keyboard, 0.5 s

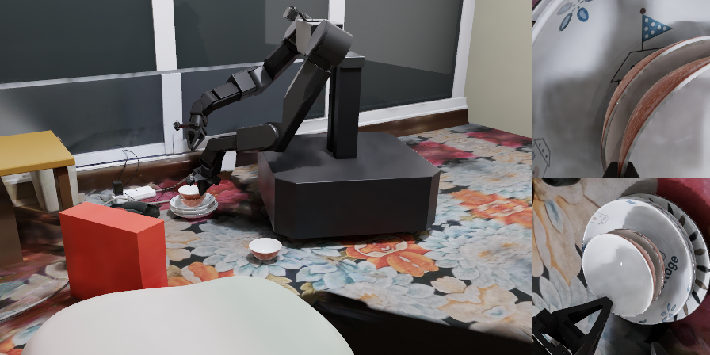R -310 650 2152, -18 80 -57, 24 59 77, 27. L -256 790 1994, -29 93 23, -73 -37 57, 3. Base. Camera 890, 0 34 94, 100 0 0

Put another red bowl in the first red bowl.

L> a2 f10 s6 x3
